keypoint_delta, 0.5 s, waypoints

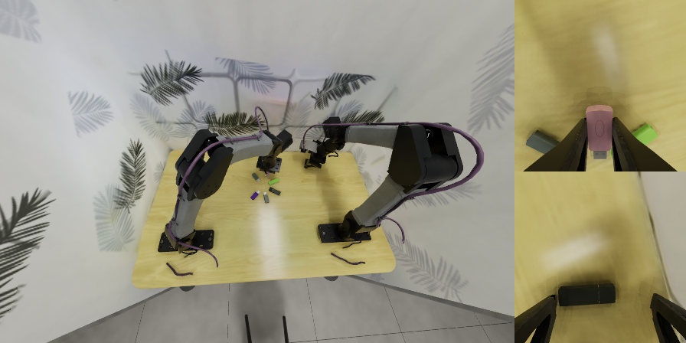R 284 611 415, -27 95 17, 31 -8 95, 80. L 72 611 343, 8 99 13, 97 -4 -25, 19. Camera 645, 2 88 48, 100 -3 0

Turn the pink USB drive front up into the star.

R498505495496496487496503497 L497502499488502497501500493
